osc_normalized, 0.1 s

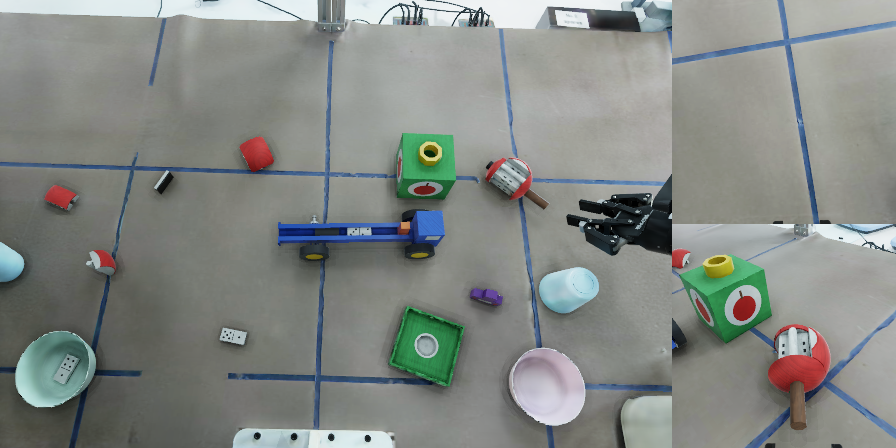R 497 -466 79, 47 58 -66, 72 -69 -9, 40. L 417 822 226, -4 3 -100, -15 -99 -2, 26. Camera 195 -22 807, 35 0 -94, 2 -100 1

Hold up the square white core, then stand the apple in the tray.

[0.025, 0.027, -0.015, 0.000, 0.000, 0.000, 0.11, 0.000, 0.000, 0.000, 0.000, 0.000, 0.000, 0.40]
